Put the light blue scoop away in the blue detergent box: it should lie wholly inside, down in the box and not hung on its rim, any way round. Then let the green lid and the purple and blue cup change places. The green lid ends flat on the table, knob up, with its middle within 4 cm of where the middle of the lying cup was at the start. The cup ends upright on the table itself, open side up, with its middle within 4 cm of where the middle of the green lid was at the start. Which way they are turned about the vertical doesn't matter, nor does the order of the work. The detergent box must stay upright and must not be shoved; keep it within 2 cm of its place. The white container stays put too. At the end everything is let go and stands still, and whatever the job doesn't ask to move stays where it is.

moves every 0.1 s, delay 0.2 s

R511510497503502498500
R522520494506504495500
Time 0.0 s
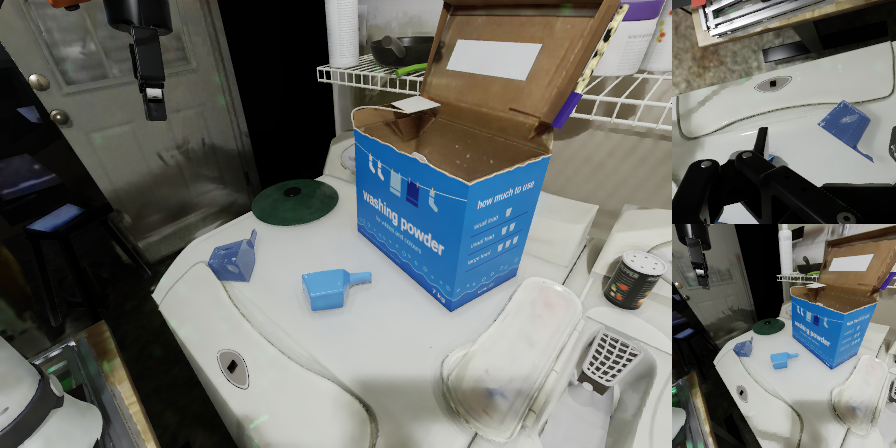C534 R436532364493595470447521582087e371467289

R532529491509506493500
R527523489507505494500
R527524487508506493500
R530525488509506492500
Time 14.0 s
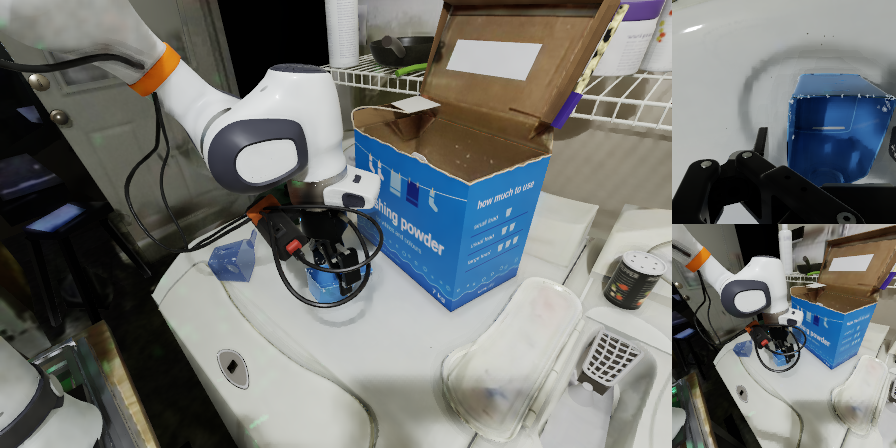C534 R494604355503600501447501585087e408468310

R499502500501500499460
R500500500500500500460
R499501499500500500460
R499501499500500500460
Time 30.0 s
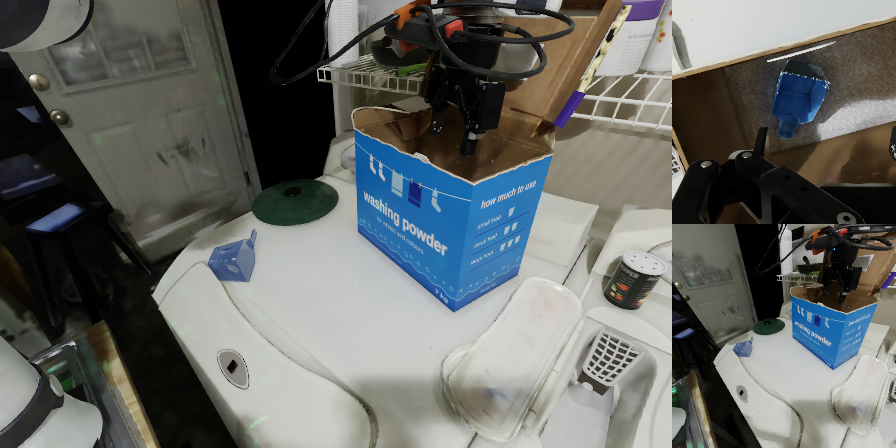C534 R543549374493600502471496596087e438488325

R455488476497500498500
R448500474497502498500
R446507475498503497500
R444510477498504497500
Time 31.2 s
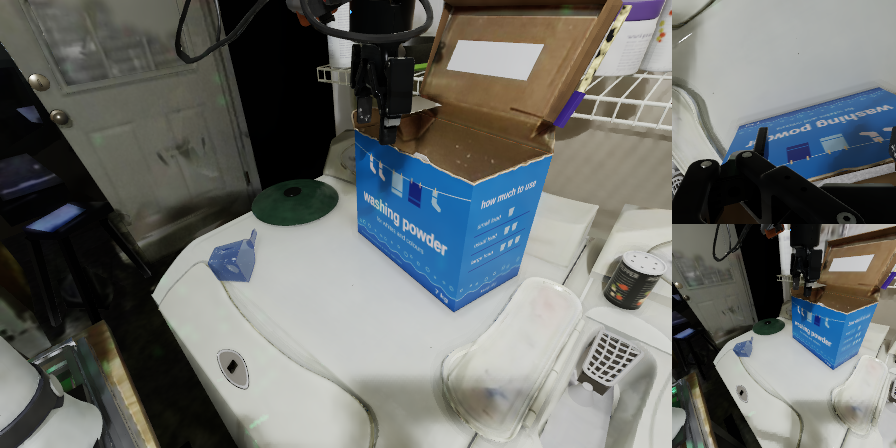C534 R511542363494600501473497596087e408468309

R451530500499506495500
R453531501499505495500
R454532502499505495500
R466525500499504495500
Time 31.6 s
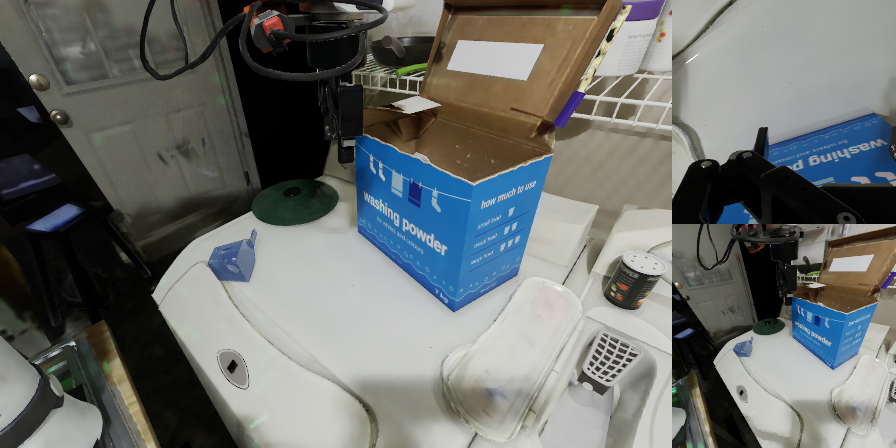C534 R498548364494600501477498597087e399465304

R466525500499504495500
R465526501500505494500
R461529502500505494500
R468523501500504495500
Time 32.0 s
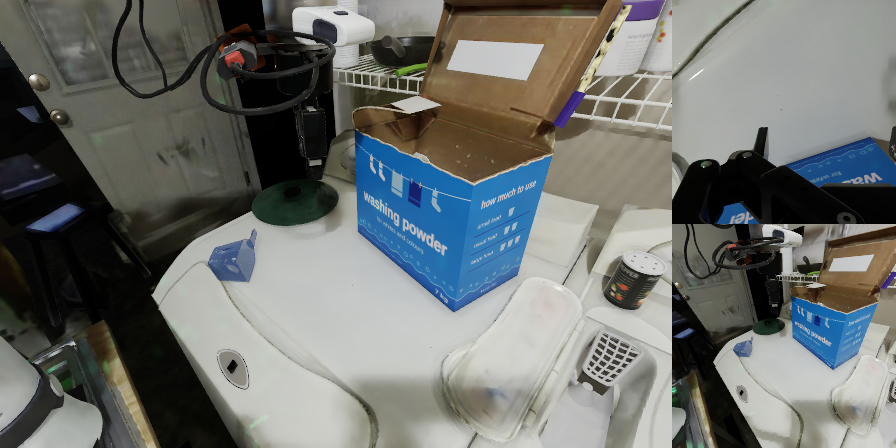C534 R487555367494600500480498598087e393465301

R466524501500504495500
R465525502500505495500
R461529504500505495500
R468523502500504496500
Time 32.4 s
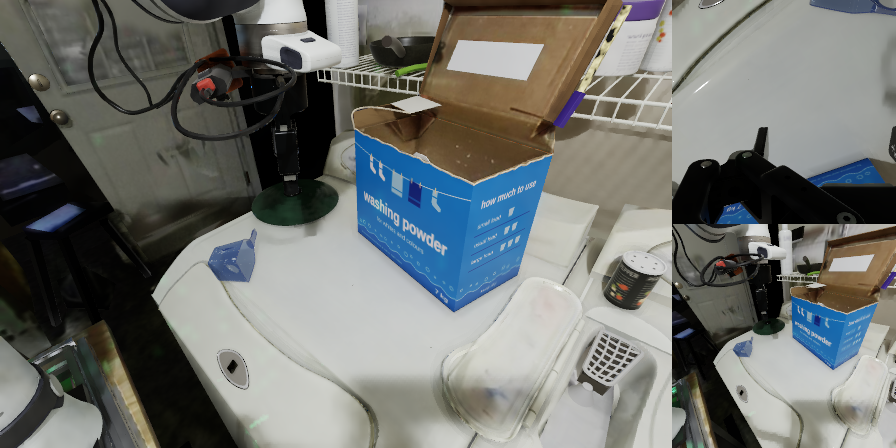C534 R478561369495600500483499599087e388464299

R467524503501505496500
R465525503501505496500
R460528505502506496500
R467523504502505496500
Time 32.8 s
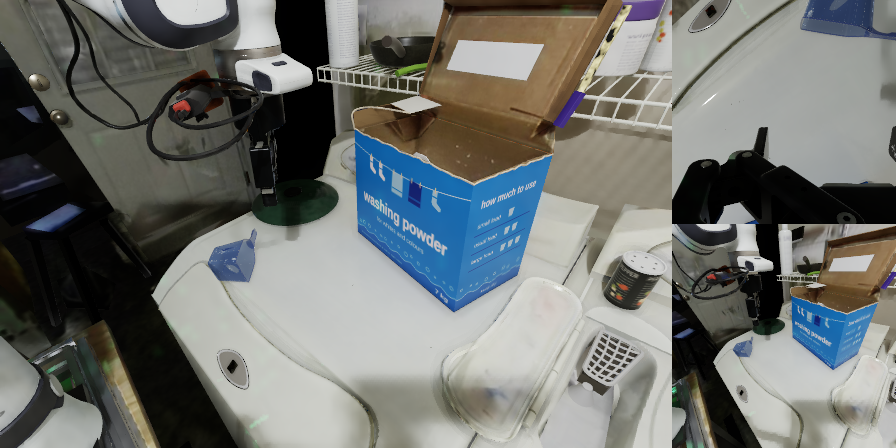C534 R469567371496600499486501599087e384464297

R465524505502505496500
R463525505503505497500
R460527506503505497500
R467523504502505497500
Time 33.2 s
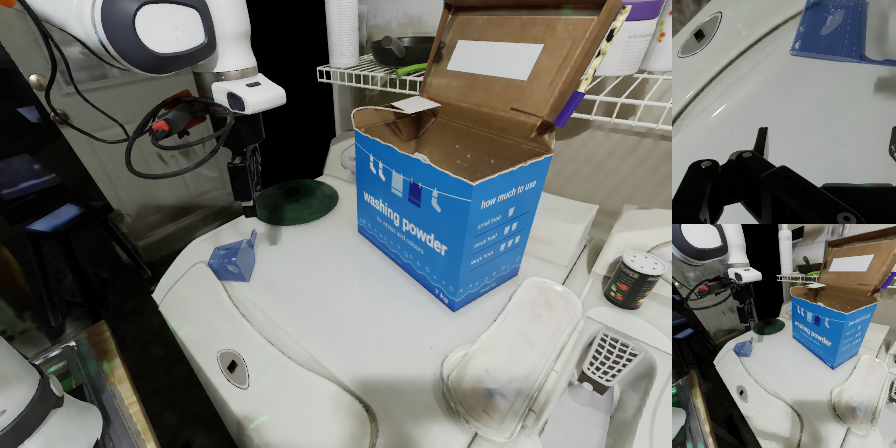C534 R460574373497600498489501599087e381465296

R470521502502504497500
R474518502503504497500
R477517502503504497500
R479516501503504497500
